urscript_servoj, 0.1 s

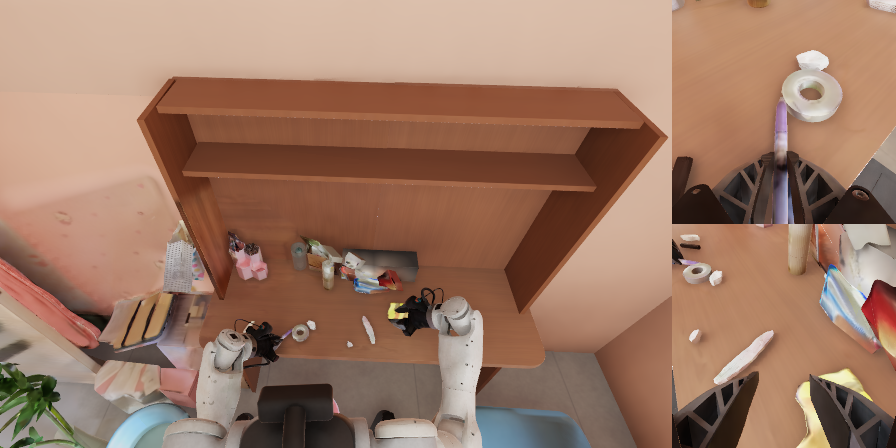R joints -78 -57 104 -90 -16 27 87, 453 -281 88, 39 62 -68, 84 -54 -1, 40. L joints 94 -80 -92 -112 37 45 -70, 410 122 13, 46 -49 -74, -73 -69 1, 9. Camera -119 -59 1170, 68 -2 -73, -2 -100 1
servoj([-1.3554, -0.9875, 1.8150, -1.5722, -0.2727, 0.4637, 1.5253]) # right
rq_move(127) # right
servoj([1.6360, -1.3880, -1.5983, -1.9502, 0.6407, 0.7849, -1.2211]) # left
rq_move(225) # left

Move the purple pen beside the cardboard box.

servoj([-1.3048, -0.8779, 1.7642, -1.4428, -0.1608, 0.3922, 1.5030]) # right
rq_move(129) # right
servoj([1.6232, -1.3719, -1.5936, -1.9840, 0.6490, 0.8222, -1.2471]) # left
rq_move(255) # left
